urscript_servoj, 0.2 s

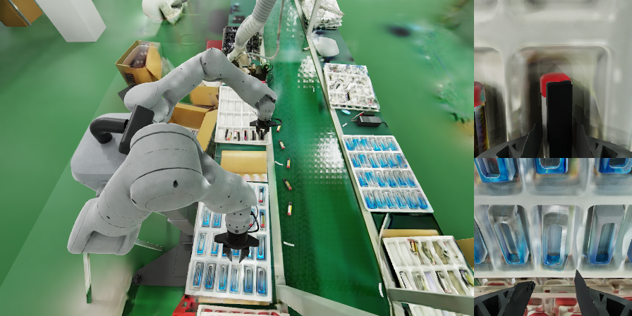R joints 49 -100 -77 -120 97 41 23, 295 -251 161, -5 -57 -82, 99 -10 1, 31. L joints -9 -41 56 -65 147 -1 50, 443 418 28, 0 1 -100, 100 -1 0, 24. Camera 307 -283 917, -1 52 -86, 100 0 -1
servoj([0.8636, -1.7423, -1.3442, -2.0916, 1.6851, 0.7163, 0.3973]) # right
rq_move(159) # right
servoj([-0.1508, -0.7226, 0.9776, -1.1400, 2.5585, -0.0177, 0.8702]) # left
rq_move(182) # left

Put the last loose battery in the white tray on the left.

rq_move(162) # right
servoj([-0.1546, -0.7223, 0.9776, -1.1387, 2.5599, -0.0177, 0.8710]) # left
rq_move(184) # left
